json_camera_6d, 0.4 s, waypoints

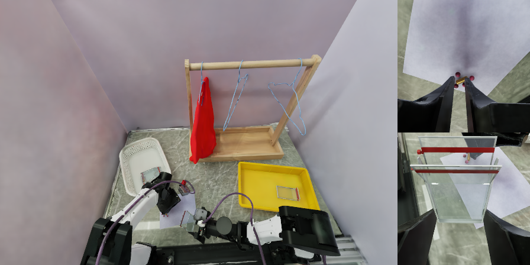R -26 409 729, -91 1 42, 28 -75 60, 66. L -155 381 814, 21 56 80, 59 58 -57, 14. Camera 893, -3 -66 -75
{"right": {"position": [-0.026, 0.409, 0.729], "rotation": [-0.321, -0.663, -0.676, 0.277, -0.749, 0.602], "gripper": 0.066}, "left": {"position": [-0.155, 0.381, 0.814], "rotation": [0.778, -0.592, 0.210, 0.590, 0.576, -0.566], "gripper": 0.014}}

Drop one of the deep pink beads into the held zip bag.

{"right": {"position": [-0.045, 0.385, 0.712], "rotation": [-0.228, -0.685, -0.692, 0.322, -0.724, 0.610], "gripper": 0.054}, "left": {"position": [-0.155, 0.379, 0.817], "rotation": [0.777, -0.595, 0.208, 0.597, 0.589, -0.544], "gripper": 0.014}}
